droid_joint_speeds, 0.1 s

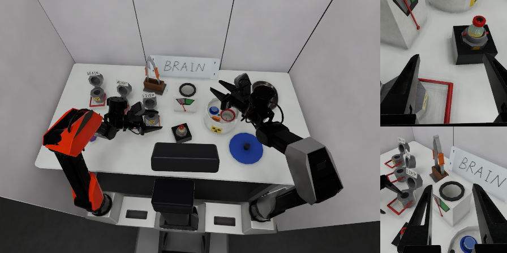R joints 23 89 -51 -30 22 0, 366 -121 292, 68 73 -11, 73 -69 -3, 42. L joints -13 108 -35 -37 -50 29, 328 122 101, 30 -89 -33, -95 -32 2, 71. Camera -125 -22 899, 48 0 -88, 3 -100 2

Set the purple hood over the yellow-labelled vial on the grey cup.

[0.00, 0.00, 0.00, 0.00, 0.00, 0.00, 0.59, 0.74, -0.50, 0.16, 0.66, 0.12, 0.25, 0.31]
